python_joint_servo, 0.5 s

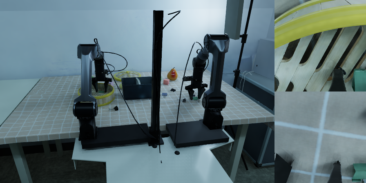R joints -7 101 -50 -1 46 -15, 275 -330 15, -2 0 -100, 17 -99 0, 51. L joints -8 123 -93 0 66 7, 418 243 40, -2 0 -100, -25 -97 0, 52. Camera -801 186 565, 90 -13 -41, -14 -99 0
right.servo_j([-0.129, 1.757, -0.881, -0.009, 0.807, -0.266])
right.gripper.move(0.051)
left.servo_j([-0.146, 2.151, -1.623, -0.005, 1.144, 0.130])
left.gripper.move(0.052)

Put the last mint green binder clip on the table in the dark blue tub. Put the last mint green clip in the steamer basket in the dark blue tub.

right.servo_j([-0.131, 1.743, -0.881, -0.005, 0.817, -0.275])
right.gripper.move(0.024)
left.servo_j([-0.145, 2.140, -1.617, -0.006, 1.147, 0.130])
left.gripper.move(0.024)
